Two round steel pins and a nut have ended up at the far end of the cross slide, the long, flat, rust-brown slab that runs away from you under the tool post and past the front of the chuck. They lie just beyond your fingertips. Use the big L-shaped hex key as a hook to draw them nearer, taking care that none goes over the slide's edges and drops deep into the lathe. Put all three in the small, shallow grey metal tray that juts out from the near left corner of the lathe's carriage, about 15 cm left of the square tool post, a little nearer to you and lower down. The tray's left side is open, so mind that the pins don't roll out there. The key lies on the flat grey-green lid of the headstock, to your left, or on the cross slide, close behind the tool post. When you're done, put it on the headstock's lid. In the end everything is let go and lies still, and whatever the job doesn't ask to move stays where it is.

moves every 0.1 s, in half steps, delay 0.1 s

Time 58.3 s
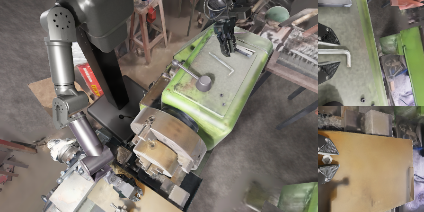C564 R475776252548581466442501418018e412675337 L586686409537582457425499433031e546634513

R497466500
R500454497
R499456499
R500474500
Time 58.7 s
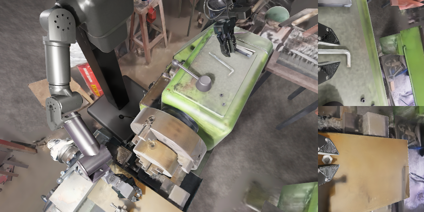C564 R475769252548581467442501419018e406675337 L586686409537582457425499433031e546634513

R500490500
hold
hold
hold
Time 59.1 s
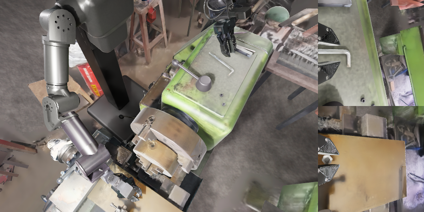C564 R475767252548581466442501418018e402674337 L586686409537582457425499433031e546634513

hold
R490464528501502501490
R478430557501504504490
R472414571
R470420578501500504490
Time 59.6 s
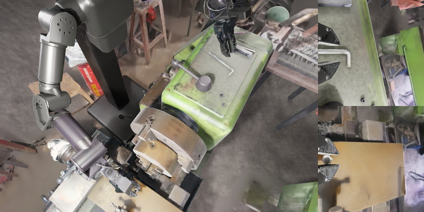C564 R472758259546582466440501420018e391674339 L586686409537582457425499433031e546634513

R467430580
R471434579500500503490
R469454570
R474464561
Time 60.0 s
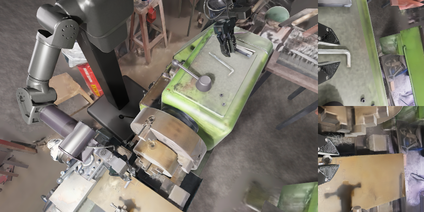C564 R467744275544583466439500421018e376674344 L586686409537582457425499433031e546634513

R474476561501500501490
R476480564e471516539
R475488562
R472492565
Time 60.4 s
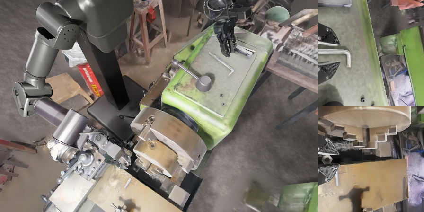C564 R462738287543584466439499421018e369676351 L586686409537582457425499433031e546634513

R468504566
R466510565
R465520563e449488548
R465524560500498497490e446482548
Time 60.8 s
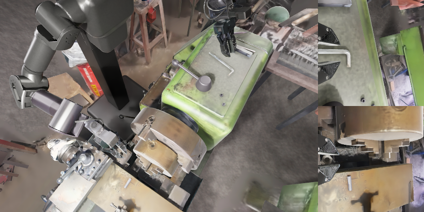C564 R456738299543584466439500421018e361677361 L586686409537582457425499433031e546634513

R458532558
R458538558
R458542556
R459542553501498499490
